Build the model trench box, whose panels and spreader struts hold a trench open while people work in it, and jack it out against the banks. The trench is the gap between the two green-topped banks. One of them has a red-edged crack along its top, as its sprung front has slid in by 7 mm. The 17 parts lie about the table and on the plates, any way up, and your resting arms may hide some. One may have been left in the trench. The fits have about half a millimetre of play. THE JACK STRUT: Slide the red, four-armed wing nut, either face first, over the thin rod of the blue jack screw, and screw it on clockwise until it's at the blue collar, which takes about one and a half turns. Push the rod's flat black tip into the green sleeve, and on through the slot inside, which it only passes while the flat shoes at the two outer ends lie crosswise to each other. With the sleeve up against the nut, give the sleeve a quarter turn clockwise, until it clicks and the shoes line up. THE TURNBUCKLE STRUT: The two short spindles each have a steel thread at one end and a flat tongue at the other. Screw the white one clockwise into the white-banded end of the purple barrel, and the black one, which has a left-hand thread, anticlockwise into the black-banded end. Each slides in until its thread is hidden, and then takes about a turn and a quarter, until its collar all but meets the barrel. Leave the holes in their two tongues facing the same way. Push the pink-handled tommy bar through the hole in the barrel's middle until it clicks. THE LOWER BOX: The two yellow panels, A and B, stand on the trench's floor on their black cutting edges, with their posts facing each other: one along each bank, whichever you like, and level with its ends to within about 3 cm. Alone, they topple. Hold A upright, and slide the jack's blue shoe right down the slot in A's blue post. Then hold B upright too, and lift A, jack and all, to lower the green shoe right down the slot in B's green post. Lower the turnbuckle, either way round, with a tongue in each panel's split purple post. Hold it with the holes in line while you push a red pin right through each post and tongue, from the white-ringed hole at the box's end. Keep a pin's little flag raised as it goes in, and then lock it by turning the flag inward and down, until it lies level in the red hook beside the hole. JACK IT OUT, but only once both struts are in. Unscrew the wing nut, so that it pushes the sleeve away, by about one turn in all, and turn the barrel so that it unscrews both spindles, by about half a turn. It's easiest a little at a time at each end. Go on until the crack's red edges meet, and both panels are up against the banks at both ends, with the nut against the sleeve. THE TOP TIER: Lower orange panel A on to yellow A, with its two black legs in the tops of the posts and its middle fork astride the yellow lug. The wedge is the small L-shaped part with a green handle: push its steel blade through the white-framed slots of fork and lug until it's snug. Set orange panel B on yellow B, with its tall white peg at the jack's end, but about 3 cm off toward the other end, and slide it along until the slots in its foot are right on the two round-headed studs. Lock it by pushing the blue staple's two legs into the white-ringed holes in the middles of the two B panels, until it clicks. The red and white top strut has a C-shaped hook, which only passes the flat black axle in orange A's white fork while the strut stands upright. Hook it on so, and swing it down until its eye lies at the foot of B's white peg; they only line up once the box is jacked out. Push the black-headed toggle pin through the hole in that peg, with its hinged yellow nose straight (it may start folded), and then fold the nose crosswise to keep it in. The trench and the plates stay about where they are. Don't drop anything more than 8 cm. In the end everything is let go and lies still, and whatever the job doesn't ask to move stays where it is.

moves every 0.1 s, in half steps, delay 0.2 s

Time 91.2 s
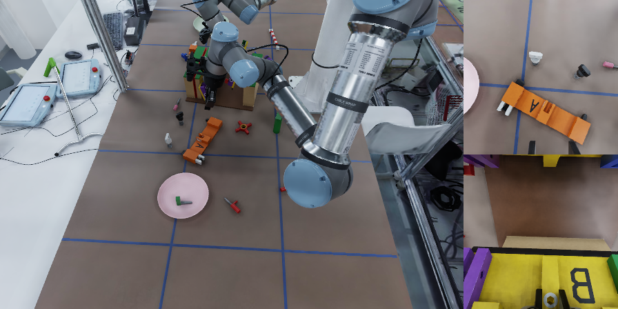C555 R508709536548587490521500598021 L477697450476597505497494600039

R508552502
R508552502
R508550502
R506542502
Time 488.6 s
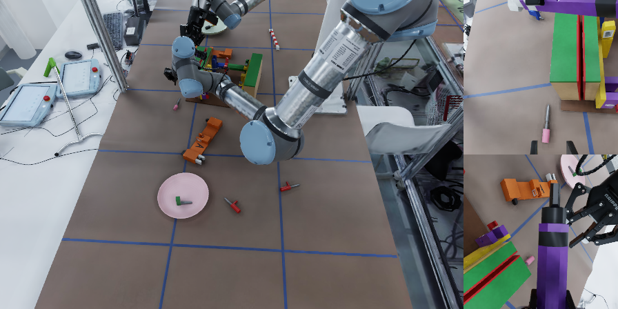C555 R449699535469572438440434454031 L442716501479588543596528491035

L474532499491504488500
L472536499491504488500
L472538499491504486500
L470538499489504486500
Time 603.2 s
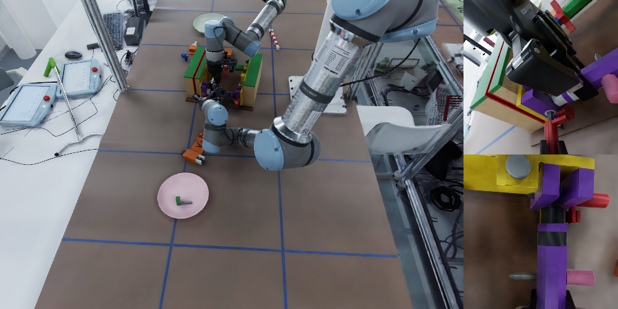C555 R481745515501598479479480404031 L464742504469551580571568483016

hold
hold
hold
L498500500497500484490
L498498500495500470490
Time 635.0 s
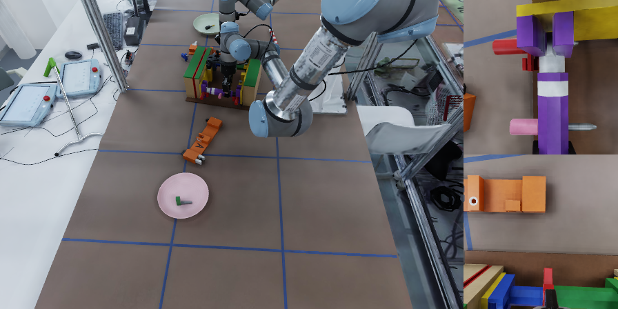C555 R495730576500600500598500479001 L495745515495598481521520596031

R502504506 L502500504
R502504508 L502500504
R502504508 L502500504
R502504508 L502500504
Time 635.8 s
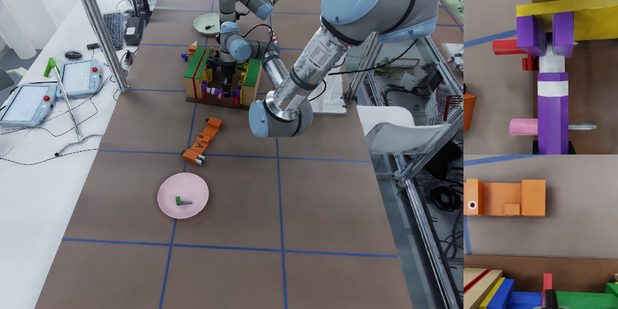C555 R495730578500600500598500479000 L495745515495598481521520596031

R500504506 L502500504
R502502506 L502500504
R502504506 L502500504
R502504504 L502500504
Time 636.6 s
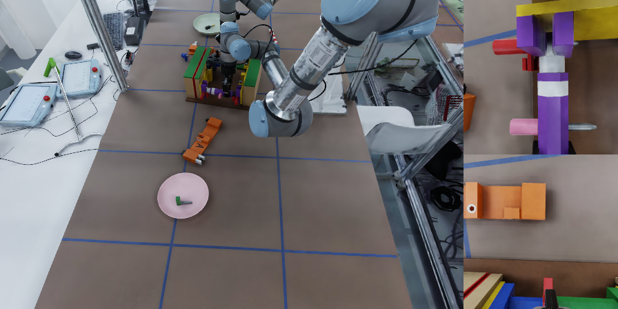C555 R495731579500600500598500479000 L495745515495598481521520596031

R502508506 L502500504
R502508506 L502500504
R502510504 L502500504
R502510504 L502500504
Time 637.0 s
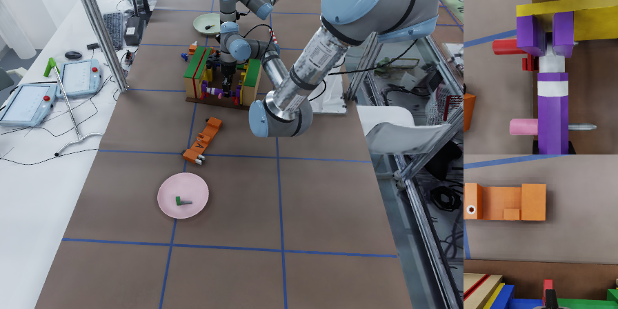C555 R496732580500600500598500479001 L495745515495598481521520596031

R502508504 L502500504
R502510502 L502500504
R502510502 L502500504
R502510500 L502500504
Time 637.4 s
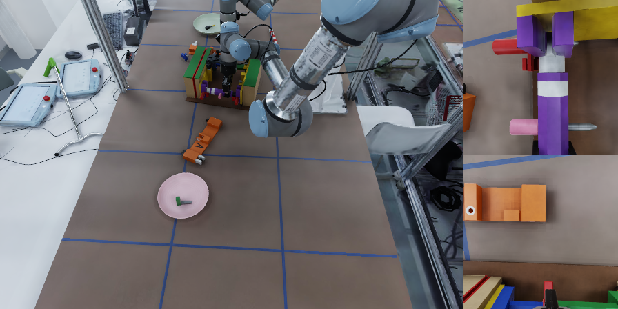C555 R496732580500600500598500479001 L495745515495598481521520596031

R502512500 L502500504
R502512500 L502500504
R502512500 L502500504
R502512500 L502500504
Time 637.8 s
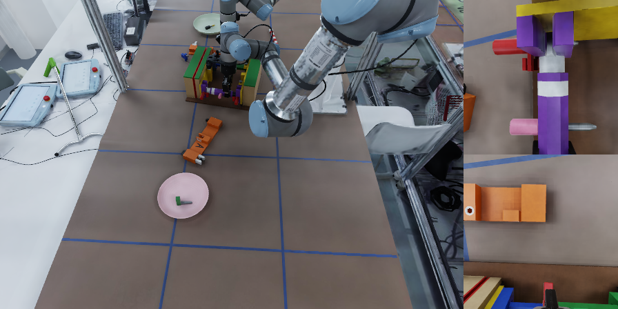C555 R496733580500600500598500479001 L495745515495598481521520596031

R502512500 L502500504
R502512500 L502500504
R502512500 L502500504
R500512500 L502500504
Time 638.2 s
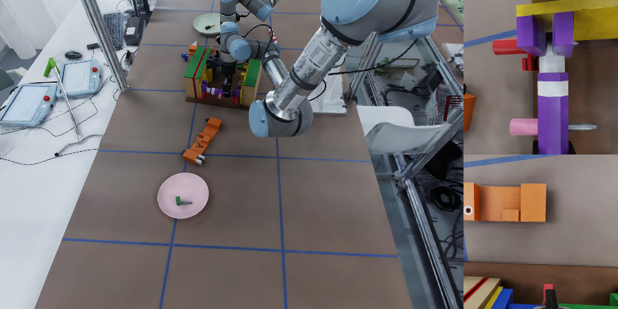C555 R496734580500600500598500479001 L495745515495598481521520596031

R500512500 L502500504
R502512500 L502500504
R502512500 L502500504
R502510500 L502500504
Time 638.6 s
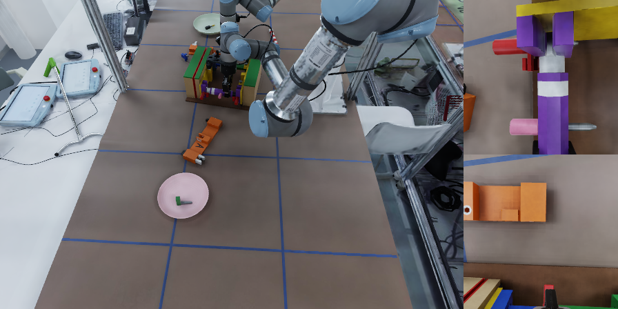C555 R496735580500600500598500479001 L495745515495598481521520596031

R502508500 L502500504
R502506500 L502500504
R502504500 L502500504
R502504500 L502500504
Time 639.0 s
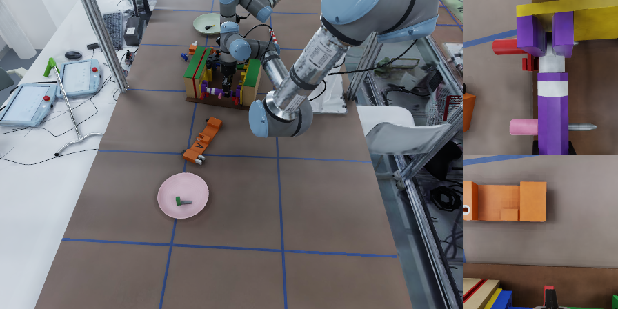C555 R496736580500600500598500479001 L495745515495598481521520596031

L502500504
L502500504
L502500504
L502500504
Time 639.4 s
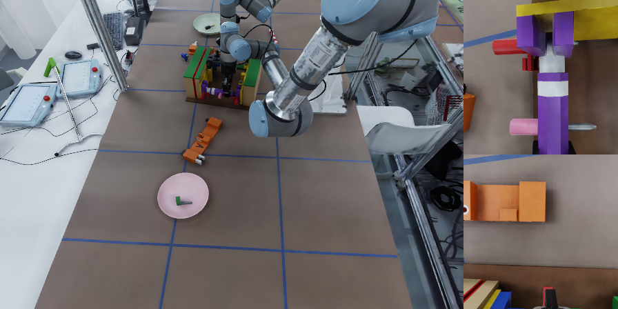C555 R496736580500600500598500479001 L495745515495598481521520596031

L502500504
R498500492 L502496504514502495490
R495500484 L502494502530502493490
R493500474 L502492504542502490490
R492500466 L502494502546500490490
R492500466 L502494502542500492490
R492500466 L502494502540500492490
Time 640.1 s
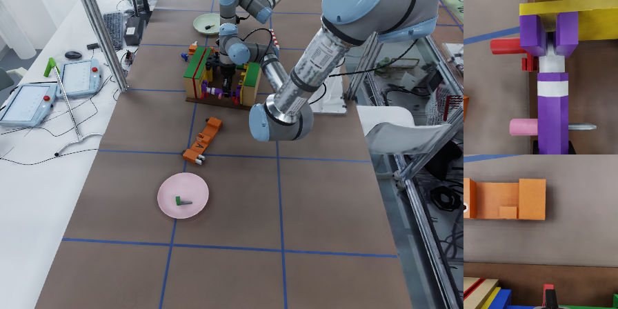C555 R495737579500600500598500479001 L495745516498599490521510597031

R492498462 L500492504538500492490
R494496460 L500492506536500492490
R494496466 L500492504532500493490
R495498472 L498492502528500495490
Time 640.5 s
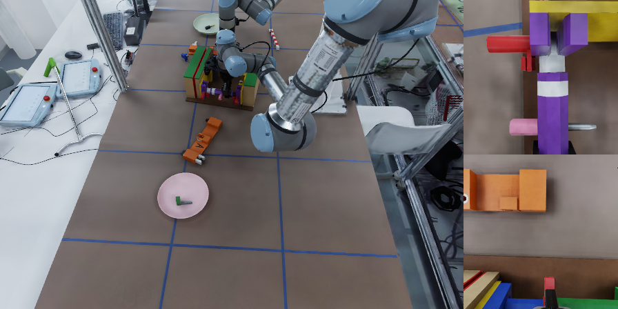C555 R495737575500600500598500479001 L496745516501600507521493597031

R495498476 L498494502526500495490
R495498478 L498494502524500497490
R495498480 L498496502522500497490
R495498480 L498496502520500497490
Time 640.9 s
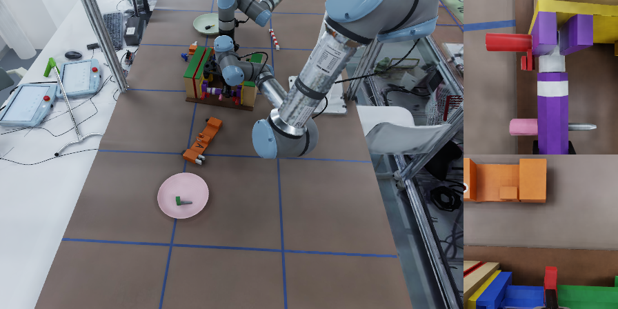C555 R494737572500600500598500479001 L496744516504598519521481596031

R495498482 L496496502518500497490
R497498486 L496496500514500497490
R497498486 L496496500514500497490
R497498488 L496496500512500497490
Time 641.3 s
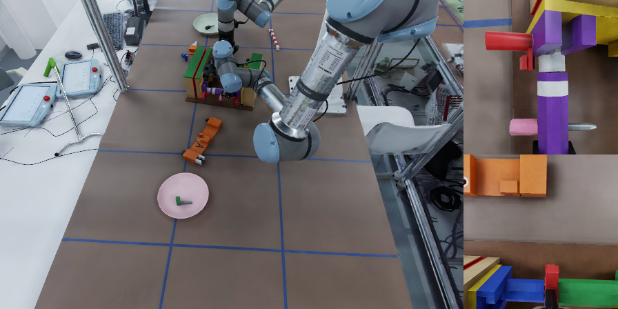C555 R493737570500600500598500479001 L496744516506596527521473594031

R497500488 L496496500512500497490
R497500488 L496496500512500497490
R497500488 L496496500510500498490
R497498488 L496496500510500500490
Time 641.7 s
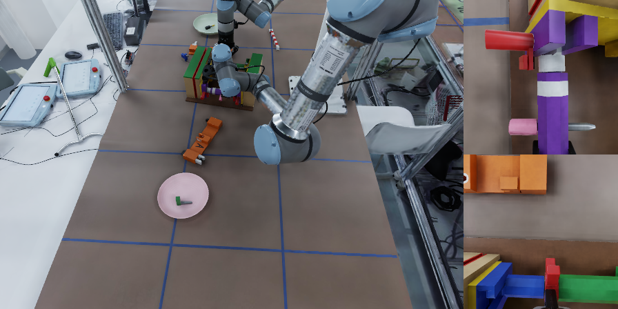C555 R493737569500600500598500479001 L496744517507595532520468592031

R498498490 L496496500510500500490
R498498490 L496496500510500500490
R498498490 L496496500510500500490
R498498490 L496494500510500498490
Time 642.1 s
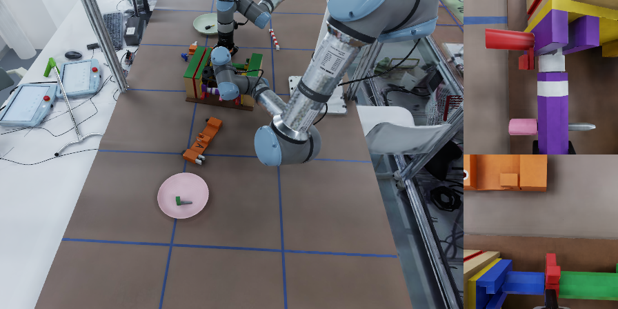C555 R493737568500600500598500479001 L496744517508593535520464591031

R498498490 L496494500510500498490
R498498490 L496496500510500498490
R498498490 L496496500508500500490
R500498492 L496496502520500497490
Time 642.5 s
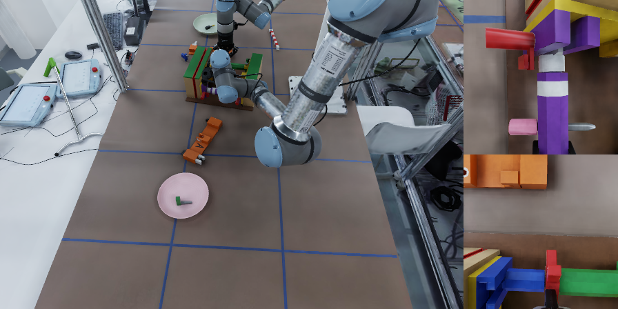C555 R493737567500600500598500479001 L496744517509592539520460589031

R500498494 L496494502532500495490
L498494502544500492490
L498492502554500490490
L498492502557500487490
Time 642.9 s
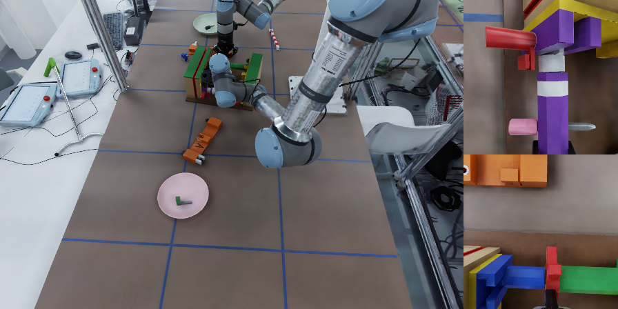C555 R493737566500600500598500479001 L496744517510589544519455587031

L500490500559500487490
L500490500559500487490
L500488500559500487490
L500490498546500492490
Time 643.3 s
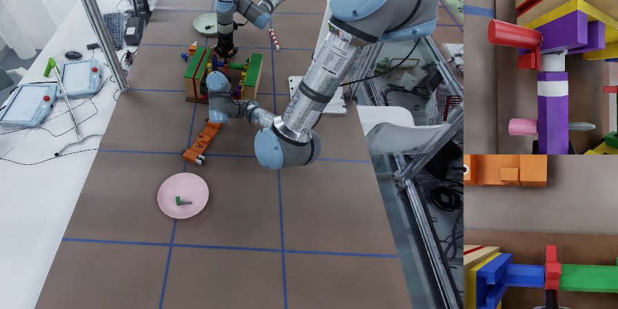C555 R493737565500600500598500479001 L496744518514575565516434573031

L498490498532502495490
L498492498518502497490
L498492498510502500490
L498494500
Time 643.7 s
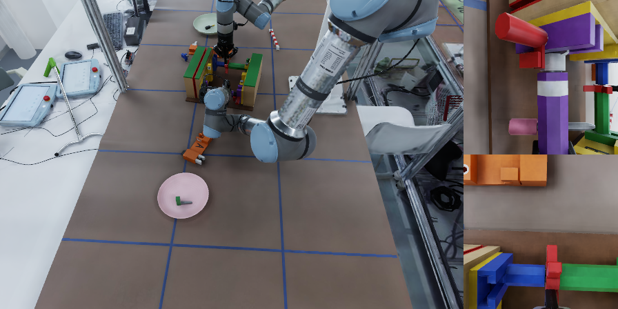C555 R493737565500600500598500479001 L496744518516561578513421559031

L498494500
L498494500
L498496500
L498496500
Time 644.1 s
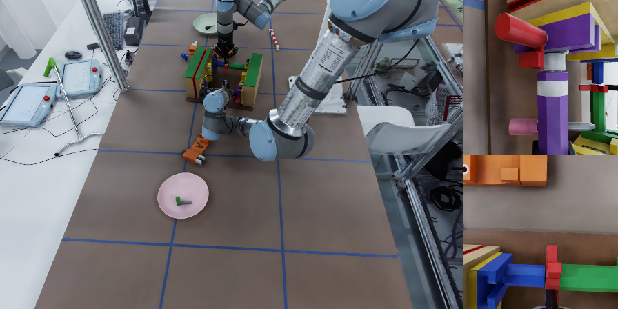C555 R493737565500600500598500479001 L496743517517558580513418556031

L498496500500500500515
L498496500500500500515
L498496500500500500515
L498496500500500500515
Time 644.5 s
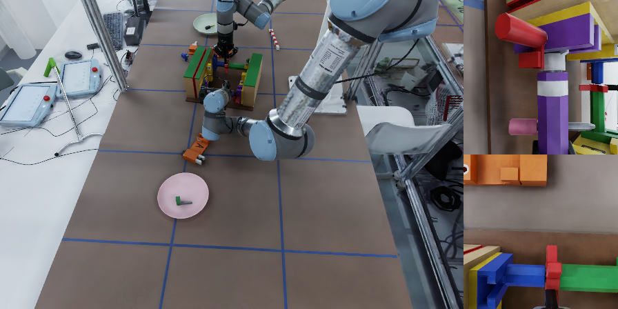C555 R493737565500600500598500479001 L496743517517558580513418556031

L498496500500500500515
L496496500
L496496500
L496496500
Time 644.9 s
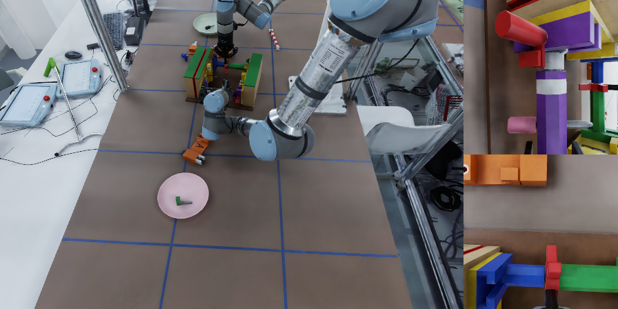C555 R493737565500600500598500479001 L497743517517558580513418556046

hold
hold
hold
hold
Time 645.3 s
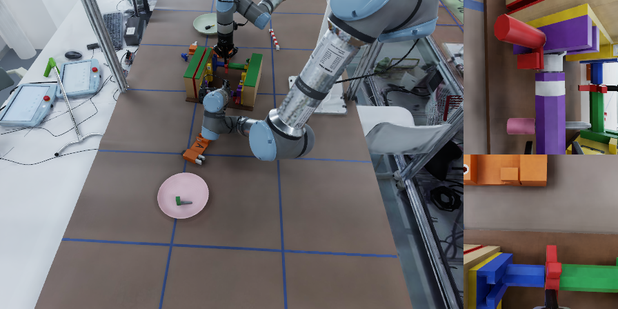C555 R493737565500600500598500479001 L496743517517558580513418556046

hold
L500502500486500503500
L498502498472498505500
L498504496458498508500
L500504494448498510500
L500504494444500511500
L502504492443500513500
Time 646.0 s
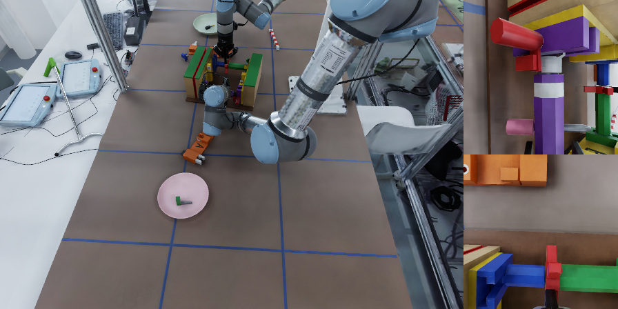C555 R493737565500600500598500479001 L496743518516563576514423562046

L506504492443500513500
L506504492441500513500
L506504490441500513500
L506504490440502511500
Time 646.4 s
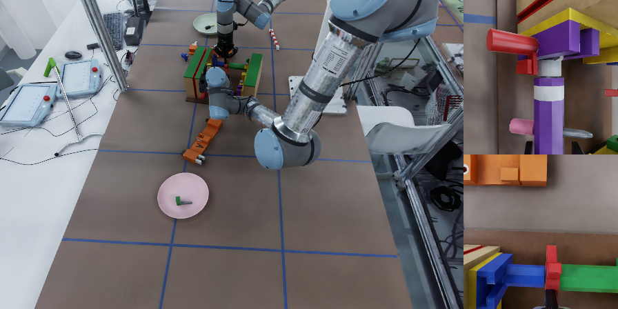C555 R493737565500600500598500479001 L495743518512580559516439578046

L506502492440502511500
L506502494440502511500
L506500496454502508500
L506500498470502505500
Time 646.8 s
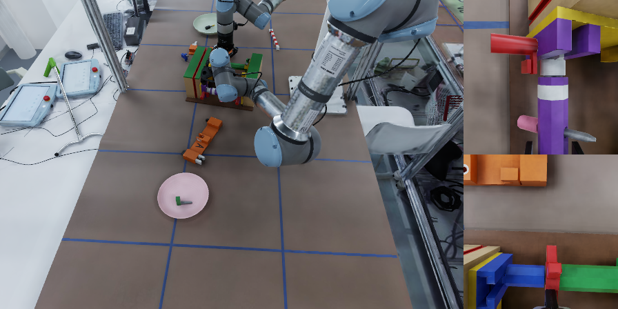C555 R493737565500600500598500479001 L495744516507593535519464592046

L506500500482502503460
L504500500492500502460
L504500502496500502460
L504500502
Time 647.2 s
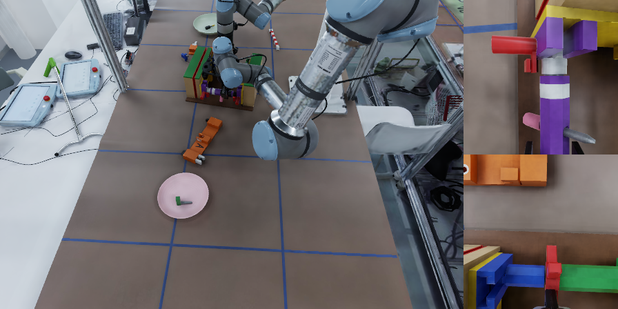C555 R493737565500600500598500479001 L495744516504598521520479596046

L504500502500500500462
L502502500500500500469
L502502500500500500469
L502502500500500500469
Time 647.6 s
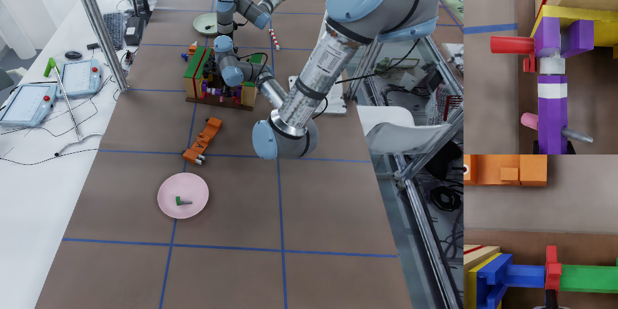C555 R493737565500600500598500479001 L495743516503598519520481596031

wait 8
R502488502 L500500500506500498490
R504476502 L500500500512500495490
R506466502 L498498500518500495490
R504464504 L498500498518500495490
R505472514 L498500498520500495490
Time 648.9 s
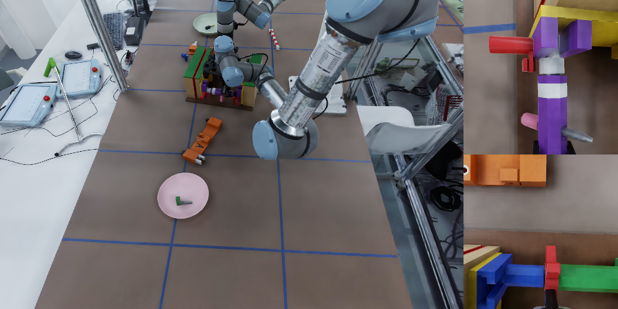C555 R493736565500600500598500479001 L495743516503598520520480596031

R507480526 L498500498522500495490
R508488536 L498500498524500495490
R508492534 L498500498520500495490
R508496538 L498500498520500495490
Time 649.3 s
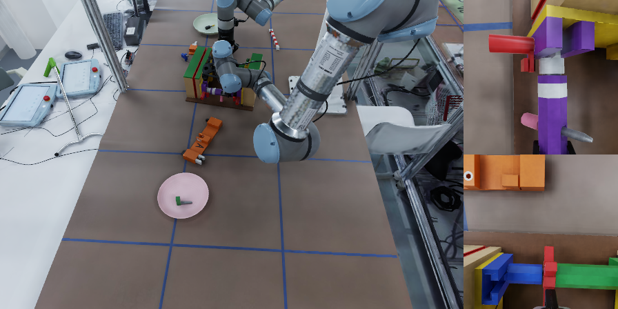C555 R494732567500600500598500479001 L495743516505596528520471594031

R508496540 L498500498520500495490
R508496544 L498500498522500495490
R506496536 L498500498518500495490
R506496536 L498500498520500495490
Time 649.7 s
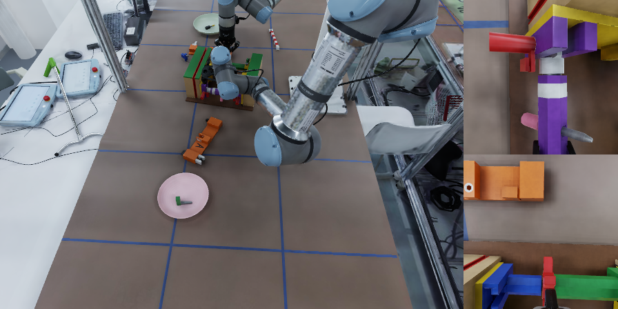C555 R495732571500600500598500479001 L495743517507593537519463591031

R508498538 L498498496520500495490
R508498542 L498498496522502495490
R506498536 L498498496518502495490
R505506532 L498498496524502495490
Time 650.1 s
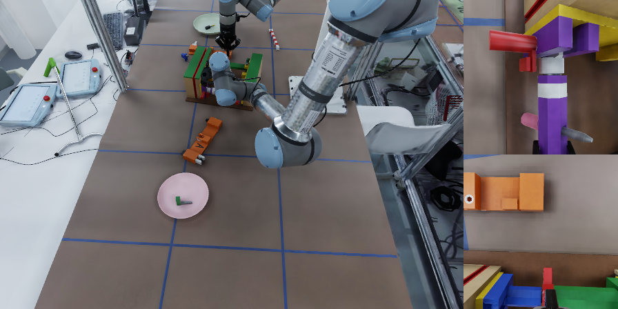C555 R496732576500600500598500479001 L495743517509589544518455587031

R505514528 L496498498528500493490
R503524518 L496498498532500493490
R500534510 L496498496536500492490
R500532504 L496498496528500495490
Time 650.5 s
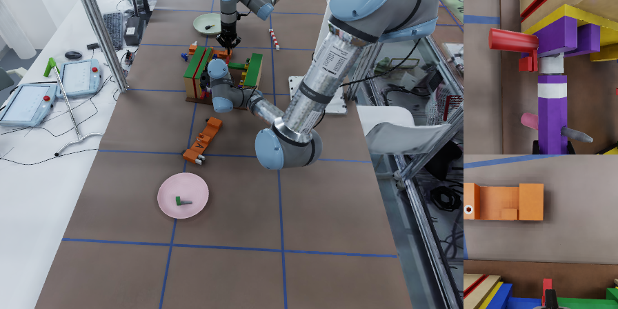C555 R496732580500600500598500479001 L495743517511585552518447583031

R500528494 L496498496530500493490
R497520486 L496498496532500493490
R495512476 L496498496532500493490
R492506466 L496498496532500493490
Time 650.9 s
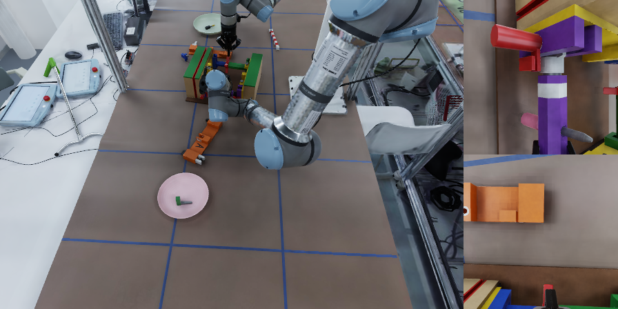C555 R496735580500600500598500479001 L495743517513578562516437576031

R492502464 L496498496530500495490
R492500464 L496498496528500495490
R494500466 L496498496524500495490
R495500468 L496498496522500495490
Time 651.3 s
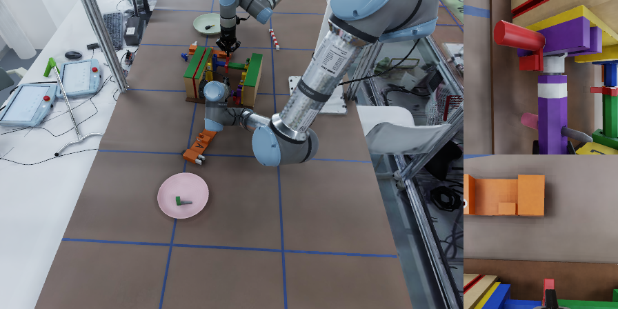C555 R496737578500600500598500479001 L495743517515568571514427567031

R495502470 L498498496520500495490
R495502472 L498498496514500497490
R495502474 L498498496510500498490
R495500476 L496498496
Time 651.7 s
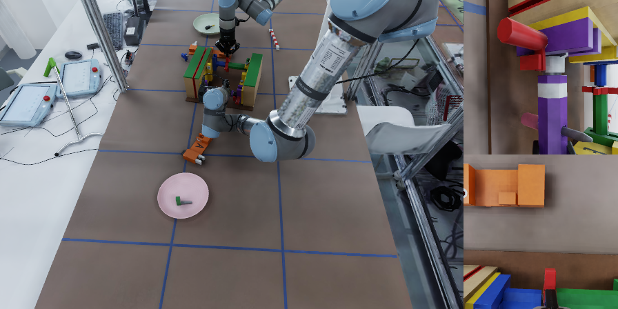C555 R495737574500600500598500479001 L495743517517560578512420558031

R497500478 L496498496
R497500480 L496498496
R497500482 L496498496
R497500486 L496498496
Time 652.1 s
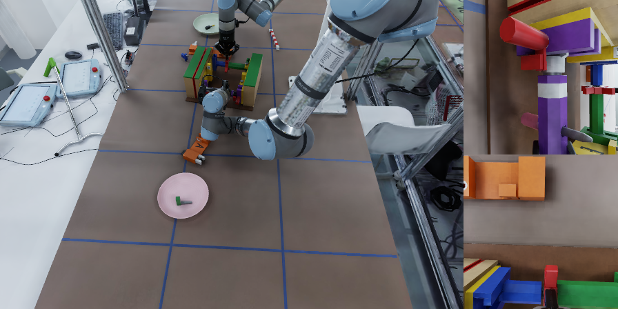C555 R494737571500600500598500479001 L495743517517557580512418556031

R497500486 L498498496
R497500488
R497500488
R497502488
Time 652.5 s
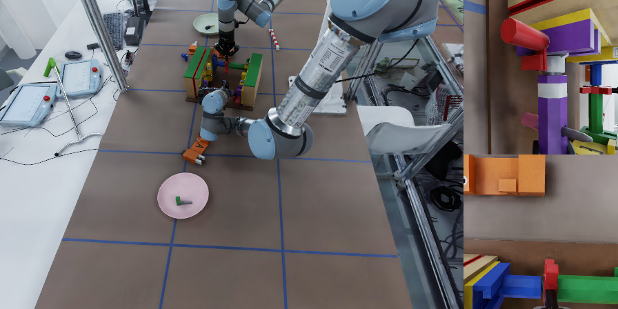C555 R494737569500600500598500479001 L495743517517557581512418555031

R498502490
R500502490
R500500490
R500500490
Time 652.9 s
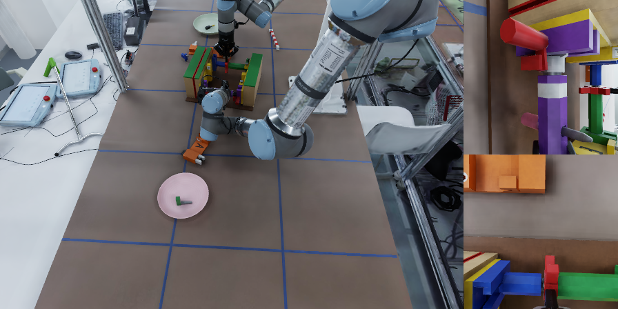C555 R494737568500600500598500479001 L495742517517557580512418556031

R500500490
R498500490
R498500490
R498500490
